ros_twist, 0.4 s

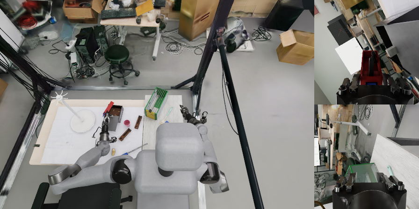R 507 -137 158, 82 36 -45, -41 -18 -89, 44. L 464 456 144, 99 9 -5, -9 47 -88, 48. Camera -105 30 1365, 47 1 -88, 1 -100 -1

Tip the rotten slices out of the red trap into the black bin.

right_twist: {linear: {x: 0.000, y: 0.000, z: 0.000}, angular: {x: 0.00, y: 0.00, z: 0.00}}
right_gripper: {position: 0.045}
left_twist: {linear: {x: 0.001, y: -0.003, z: 0.000}, angular: {x: 1.10, y: 0.11, z: -0.06}}
left_gripper: {position: 0.036}
